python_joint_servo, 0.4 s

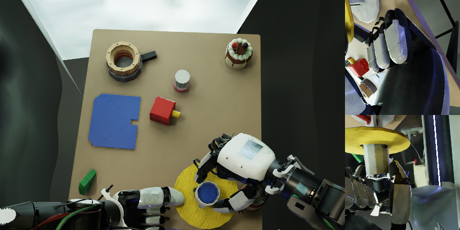R joints -45 -38 36 -21 32 -20, 269 -81 113, -55 76 -34, -81 -59 -1, 45, tips 43 108 67, 46 38 74, 22 75 5, 35 74 -9, 46 75 -28. L joints 39 -63 29 39 40 -129, 260 -24 66, 71 -70 -5, 1 8 -100, 4, tips 40 -88 68, 38 -56 70, 22 -73 14, 36 -74 -2, 50 -73 -16. Camera 174 10 870, 31 -1 -95, 5 -100 3
right.servo_j([-0.788, -0.655, 0.625, -0.371, 0.561, -0.357])
right.gripper.move(0.045)
right.move_thumb(0.043, 0.108, 0.067)
right.move_index(0.046, 0.038, 0.074)
right.move_middle(0.022, 0.075, 0.005)
right.move_ring(0.035, 0.074, -0.009)
right.move_little(0.046, 0.075, -0.028)
left.servo_j([0.673, -1.102, 0.509, 0.675, 0.690, -2.244])
left.gripper.move(0.004)
left.move_thumb(0.040, -0.088, 0.068)
left.move_index(0.038, -0.056, 0.070)
left.move_middle(0.022, -0.073, 0.014)
left.move_ring(0.036, -0.074, -0.002)
left.move_little(0.050, -0.073, -0.016)

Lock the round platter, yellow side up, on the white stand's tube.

right.servo_j([-0.790, -0.655, 0.618, -0.369, 0.558, -0.364])
right.gripper.move(0.064)
right.move_thumb(0.042, 0.114, 0.068)
right.move_index(0.046, 0.033, 0.075)
left.servo_j([0.677, -1.100, 0.513, 0.678, 0.686, -2.247])
left.gripper.move(0.024)
left.move_thumb(0.040, -0.095, 0.070)
left.move_index(0.039, -0.053, 0.072)
